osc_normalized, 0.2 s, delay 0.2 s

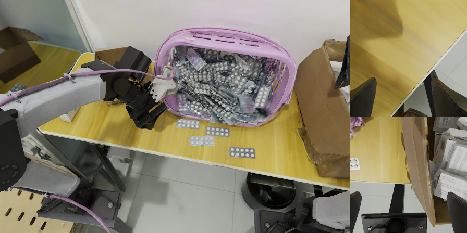R 276 -359 313, 47 -2 -88, -3 -100 1, 87. L 251 151 110, 23 -42 -88, -84 -54 3, 57. Camera -121 17 716, 54 7 -84, 12 -99 0

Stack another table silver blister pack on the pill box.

[0.000, 0.000, 0.000, 0.000, 0.000, 0.000, -1.00, -0.020, -0.182, -0.008, -0.007, 0.000, -0.142, -0.29]
